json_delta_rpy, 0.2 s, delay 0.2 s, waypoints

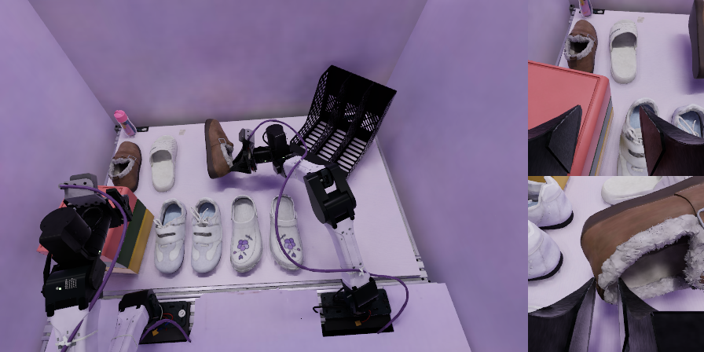R 462 58 106, 0 99 -12, 99 -1 -11, 20. L 242 336 311, 96 13 -24, 13 -99 -1, 57. Camera -100 -49 924, 53 0 -85, -5 -100 -3

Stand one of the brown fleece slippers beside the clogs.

{"right": {"position": {"x": 2.2, "y": -9.7, "z": 35.7}, "rotation": {"roll": -4.7, "pitch": 14.9, "yaw": -9.2}, "grip": 0.00}, "left": {"position": {"x": 0.1, "y": 0.1, "z": -0.1}, "rotation": {"roll": 0.2, "pitch": 0.2, "yaw": 0.2}}}
